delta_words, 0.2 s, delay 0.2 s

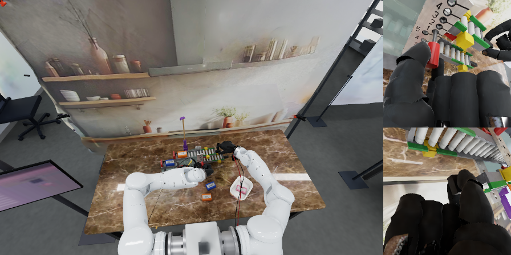R 172 1068 698, -85 51 -12, 14 0 -99, 10, tips 16 -133 202, 20 -152 185, -24 -127 100, -12 -129 91, 9 -120 82. L 54 1086 597, -31 46 83, 91 39 13, 16, tips -18 129 201, -10 148 189, -28 125 101, -16 122 93, 2 118 86. Camera 1237, -2 75 66, 100 2 0

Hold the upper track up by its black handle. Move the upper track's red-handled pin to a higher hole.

R right 0 tipaway 0 close 10t500499500i500500500l500500500 L right 7 near 43 tipaway 0 close 16t500500500i500500500m500500500
